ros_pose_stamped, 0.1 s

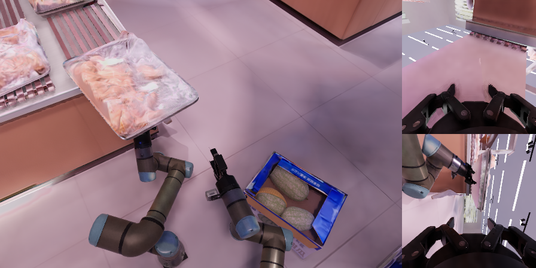R 296 373 685, 17 98 1, -3 0 100, 87. L 138 721 726, 27 66 70, -88 46 -10, 88. Camera -21 -76 1600, 30 50 -82, 85 -52 -1
right_pose: {position: {x: 0.2959, y: 0.3729, z: 0.6855}, orientation: {x: 0.053, y: 0.703, z: 0.706, w: 0.070}}
right_gripper: {position: 0.0873}
left_pose: {position: {x: 0.1384, y: 0.7206, z: 0.7261}, orientation: {x: -0.239, y: 0.306, z: 0.461, w: 0.798}}
left_gripper: {position: 0.0875}

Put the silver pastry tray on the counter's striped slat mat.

right_pose: {position: {x: 0.3130, y: 0.3380, z: 0.6698}, orientation: {x: 0.057, y: 0.703, z: 0.706, w: 0.066}}
left_pose: {position: {x: 0.1306, y: 0.7544, z: 0.7278}, orientation: {x: -0.238, y: 0.303, z: 0.460, w: 0.800}}
